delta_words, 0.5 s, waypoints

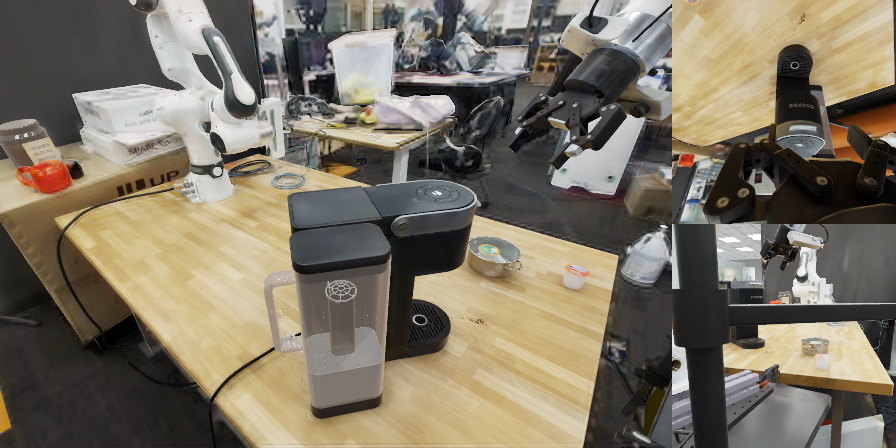R 312 179 513, -60 78 -16, 25 0 -97, 85. Camera 527, -2 50 87, 100 3 0

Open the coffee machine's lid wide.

R left 62 down 68 near 25 tipnear 2 cw 4 tipleft 6 close 73
